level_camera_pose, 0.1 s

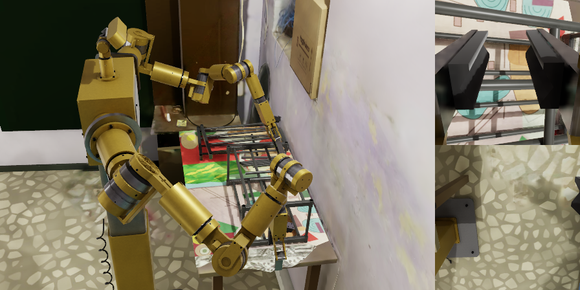R 181 1158 1060, 2 100 2, 11 2 -99, 91. L 262 1155 1650, 38 87 -29, 16 -38 -91, 27. Camera 1426, 0 56 83, 100 0 0
R545789515502600502511502401091 L565789662538587471516462409027

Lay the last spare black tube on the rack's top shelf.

L583787687550584480524464410028
